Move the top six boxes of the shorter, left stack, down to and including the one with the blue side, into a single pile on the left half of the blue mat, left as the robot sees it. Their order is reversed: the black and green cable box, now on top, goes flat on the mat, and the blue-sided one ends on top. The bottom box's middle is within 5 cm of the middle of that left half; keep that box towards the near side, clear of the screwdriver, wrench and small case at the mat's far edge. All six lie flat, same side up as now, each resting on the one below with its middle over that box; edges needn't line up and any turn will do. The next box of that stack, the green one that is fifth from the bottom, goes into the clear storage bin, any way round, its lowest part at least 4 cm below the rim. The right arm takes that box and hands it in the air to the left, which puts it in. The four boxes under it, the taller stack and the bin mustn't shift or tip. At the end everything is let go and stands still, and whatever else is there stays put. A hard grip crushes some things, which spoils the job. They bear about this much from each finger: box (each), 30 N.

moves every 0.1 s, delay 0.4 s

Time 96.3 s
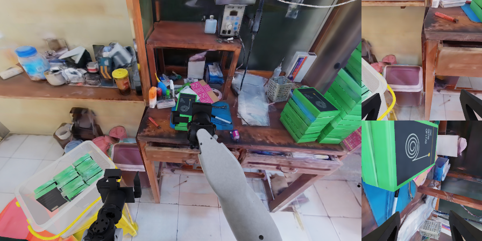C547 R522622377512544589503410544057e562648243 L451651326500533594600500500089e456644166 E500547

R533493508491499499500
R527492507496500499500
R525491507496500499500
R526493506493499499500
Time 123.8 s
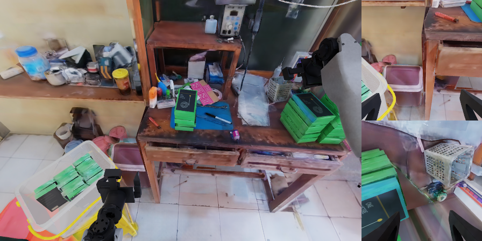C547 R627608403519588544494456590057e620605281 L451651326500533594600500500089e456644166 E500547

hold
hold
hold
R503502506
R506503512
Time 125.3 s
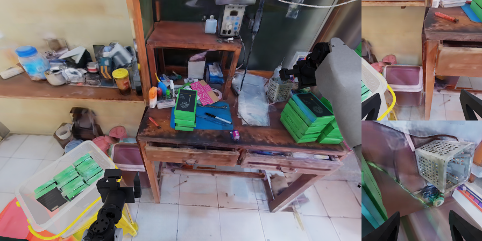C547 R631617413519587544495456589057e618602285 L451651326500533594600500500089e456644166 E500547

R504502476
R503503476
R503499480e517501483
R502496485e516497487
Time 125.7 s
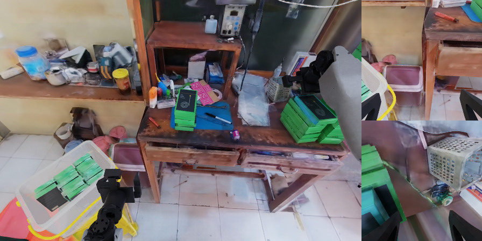C547 R633619406519588544496455589056e622606279 L451651326500533594600500500089e456644166 E500547

R504481494
R501468501
R498464497505499501500
R497462492510497502500
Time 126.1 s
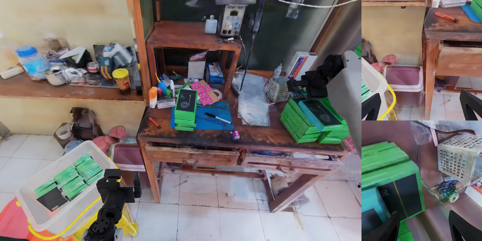C547 R634618398519588544496456590056e627608273 L451651326500533594600500500089e456644166 E500547

R499477477514496502500e529504462
R501493466515497502500e534511445
R504501463513498501500e529514444
R500502469511497501500e519514453
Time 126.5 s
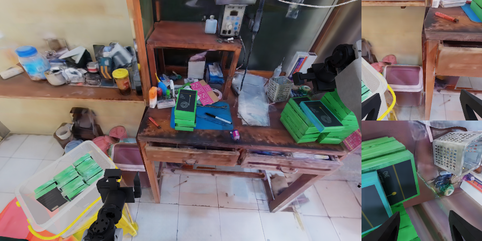C547 R633607396518586548496452588056e631605271 L451651326500533594600500500089e456644166 E500547

R497500472512497502500e515514456
R496499475510497501500e511512461
R498502482506498501500e507508473
R498505483505498501500
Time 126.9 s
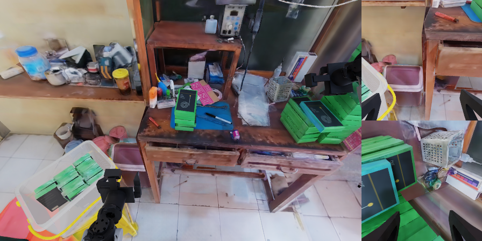C547 R635601388514577562495438578056e639608258 L451651326500533594600500500089e456644166 E500547

R498503483507498501500
R501503479508498501500
R499507479507498501500
R498508483505498501500
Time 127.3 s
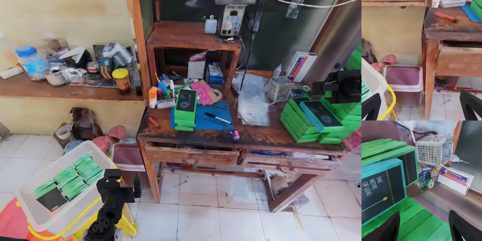C547 R634600380510568572494428569056e643612244 L451651326500533594600500500089e456644166 E500547

R498509482505498501500
R498509483505498501500
R500510479506498502500
R500511481505498502500
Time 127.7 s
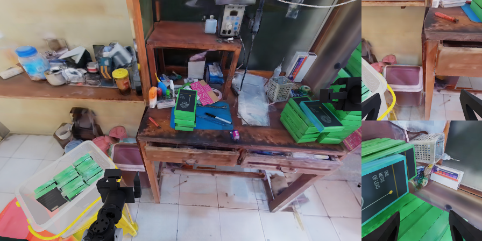C547 R635599373508560580494420560056e644615234 L451651326500533594600500500089e456644166 E500547

R499514478506497502500
R501512476508497502500
R501511478506498502500
R500517476506498502500
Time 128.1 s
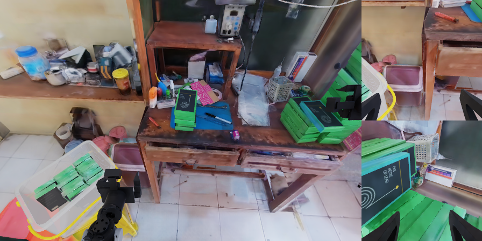C547 R636599367505552586495415552056e643620223 L451651326500533594600500500089e456644166 E500547

R499512482505498501500
R501510478507499502500
R503513472510497502500
R505515465513497503500e474513450
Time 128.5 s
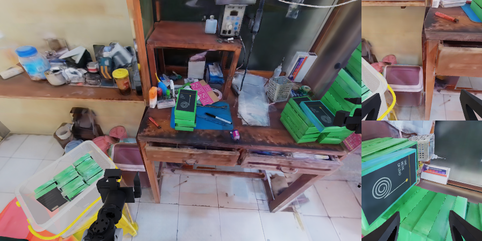C547 R638602359501542591495409542056e639625210 L451651326500533594600500500089e456644166 E500547

R502521475505498502500e483507464
R501526486505498502500
R503524494511498502500
R504529497510498503500
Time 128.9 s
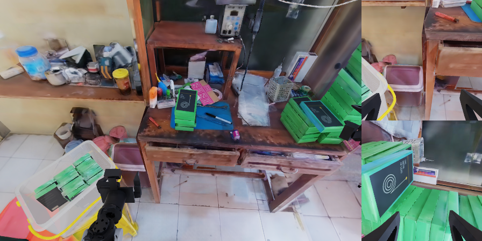C547 R639602350497527596496404527056e632630199 L451651326500533594600500500089e456644166 E500547

R506534500505499503500
R502526503505499502500
R501516503505499501500
R501513502503499500500
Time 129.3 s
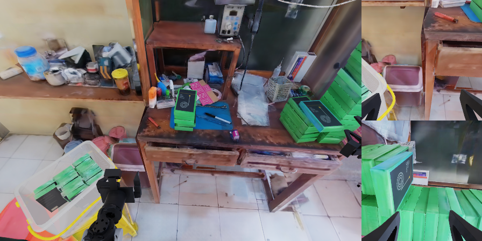C547 R639608345493512599497401512056e625634189 L451651326500533594600500500089e456644166 E500547

R500509502503500500500
R500507502
R500510502502499501500
R500509502503499501500
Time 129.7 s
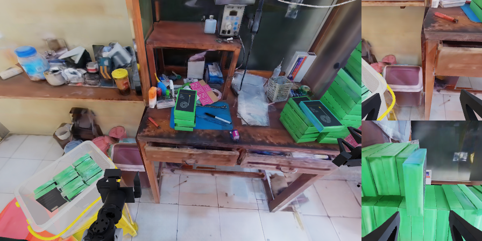C547 R641618346491507599500400507056e620636187 L451651326500533594600500500089e456644166 E500547

R501509502
R499507501501500500500e499500500
R499504500
R500502500
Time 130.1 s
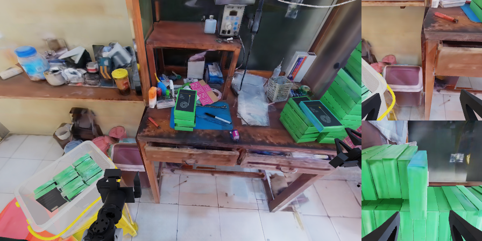C547 R641620346490502600500400502056e619637188 L451651326500533594600500500089e456644166 E500547

hold
hold
hold
R498501505
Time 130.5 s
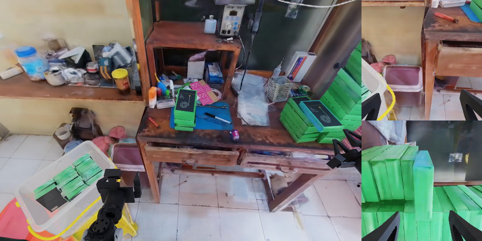C547 R641622347490500600501400500056e618638188 L451651326500533594600500500089e456644166 E500547

R497500510
R495499518
R495496523501501500500
R495496525
R495497525501501500500
R497497520
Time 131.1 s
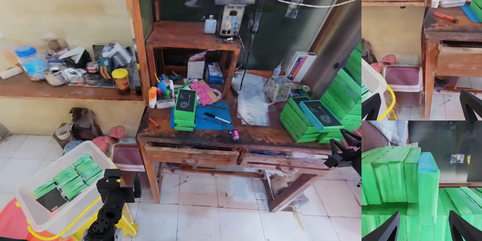C547 R640623349490501599501400501056e618638190 L451651326500533594600500500089e456644166 E500547

R498496516500502500500
R499497509500501499495
R499499504500500500495
R500500500500500500491
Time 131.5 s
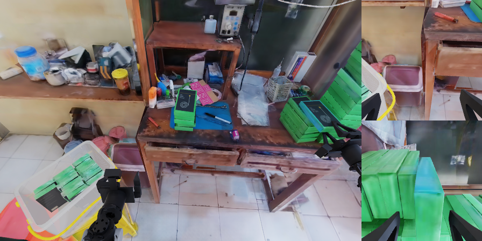C547 R637623358491500600501400500056e618639198 L451651326500533594600500500089e456644166 E500547

R500500500500500500491
R500500500500500500491
R500500500500500500491
R500500500500500500491
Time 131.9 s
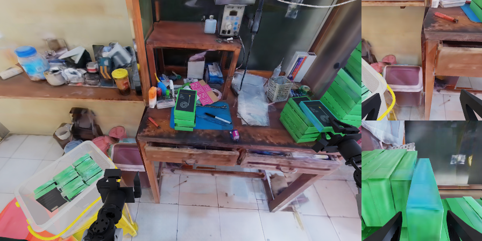C547 R637622361492500600500400500050e618640202 L451651326500533594600500500089e456644166 E500547

R500500500500500500491
R500500500500500500491
R500500500500500500491
R500500500500500500491
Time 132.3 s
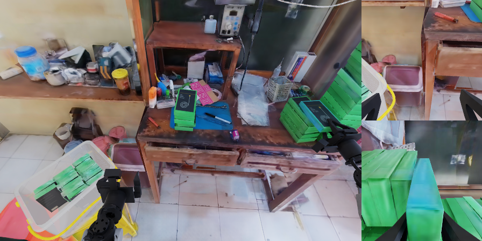C547 R637622361492500600500400500034e618640202 L451651326500533594600500500089e456644166 E500547

R500500500500500500495
R500500500500500500495
R500494499500500500495
R500489497500500500505
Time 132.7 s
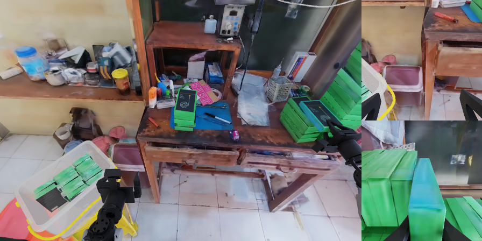C547 R637622361492500600500400500025e618640202 L451651326500533594600500500089e456644166 E500547

R491489497
R483489497
R471492496
R464497497
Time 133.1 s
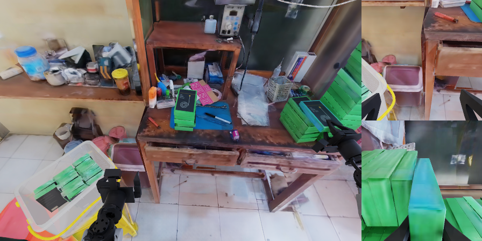C547 R637622361492500600500400500025e618640202 L451651326500533594600500500089e456644166 E500547

R465501497
R468499498e492503496
R467497499e493503497
R464494499
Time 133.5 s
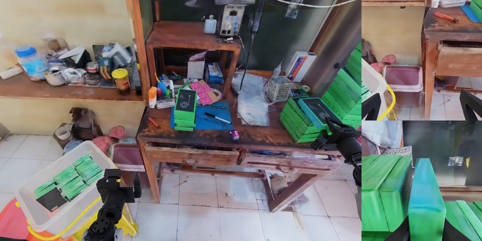C547 R631618361493500600499400500025e617640201 L451651326500533594600500500089e456644166 E500547

R462494502500501500500
R462495504
R463493506500501501500
R465489509501502501500
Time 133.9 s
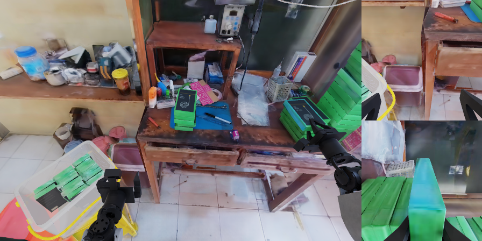C547 R617619360493501600500400501025e613642199 L451651326500533594600500500089e456644166 E500547

R465488511500503501500
R465488512
R464487512501502501500
R466488512500503500500
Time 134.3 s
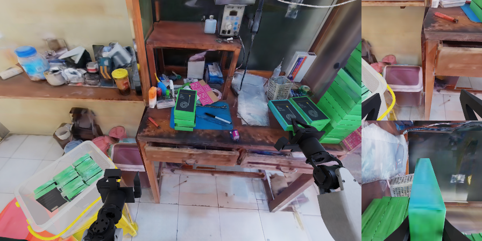C547 R602620361494504600500400504025e607645201 L451651326500533594600500500089e456644166 E500547

R465488511500502500500e487504521
R464487511500502501500e487503521
R466487512500503501500
R467487513
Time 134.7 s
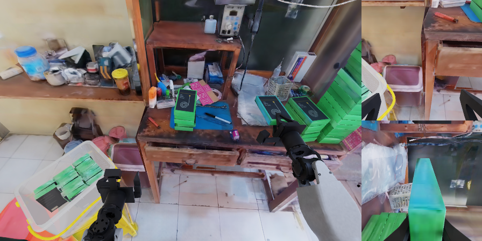C547 R588618366498506600500400506025e601648208 L451651326500533594600500500089e456644166 E500547

R464488513500502501500
R466490512499503500500
R466490513500503501500
R466489513500502501500
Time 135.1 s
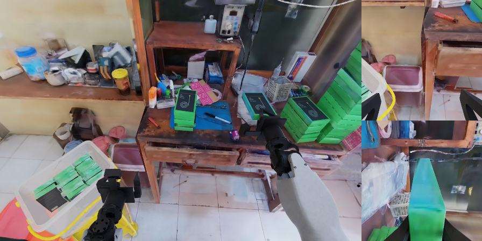C547 R574615370501508600500400508025e595649216 L451651326500533594600500500089e456644166 E500547

R465490513499502501500
R465489513500502501500
R465489513500503501500
R465490513499503501500
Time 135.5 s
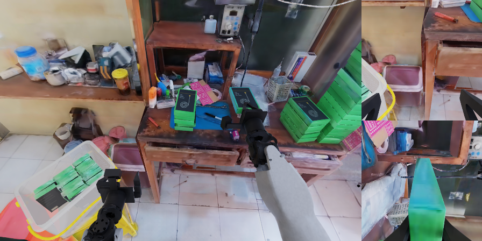C547 R560612374504509599500400509025e586650224 L451651326500533594600500500089e456644166 E500547

R464489512500502501500
R464489512500502500500
R464491512499503500500
R464491513
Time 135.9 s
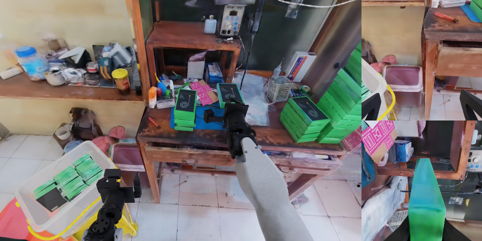C547 R546610379508512599501401512025e577650232 L451651326500533594600500500089e456644166 E500547

R463494511500501501500
R464499509
R465502508500501501500e481494514
R477500505e489495510
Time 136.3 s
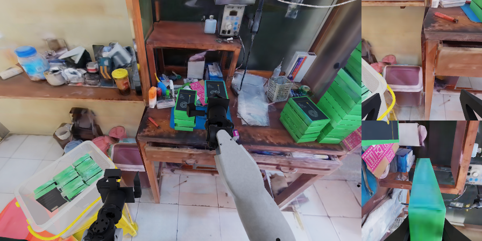C547 R532609383511514598500401514025e567649240 L451651326500533594600500500089e456644166 E500547

R483499504
R486501504
R483502503
R483502502
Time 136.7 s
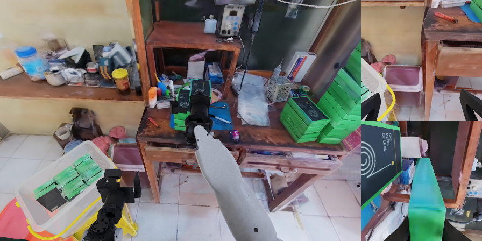C547 R518610386512516598501401515025e558647245 L451651326500533594600500500089e456644166 E500547

R486501501
R491499501
R495497501
R493497501
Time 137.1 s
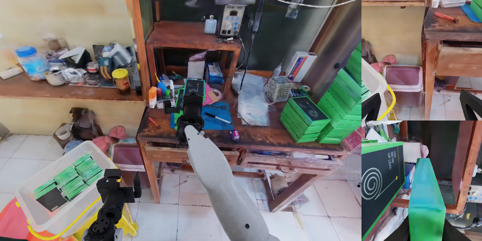C547 R513612388513515598502401515025e555646247 L451651326500533594600500500089e456644166 E500547

R492498501
R491499501
R491499501
R494498501
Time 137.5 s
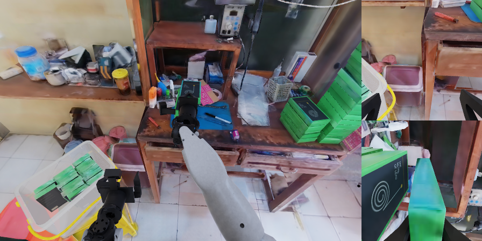C547 R510613388513515598502401515025e553646247 L451651326500533594600500500089e456644166 E500547

R497496500
R499495500e503499504
R499496500
R499496501
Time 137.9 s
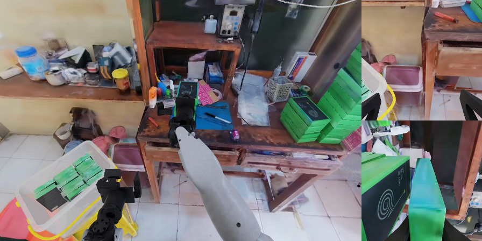C547 R507614388512515598502401515025e551645247 L451651326500533594600500500089e456644166 E500547

R501497501
hold
hold
hold
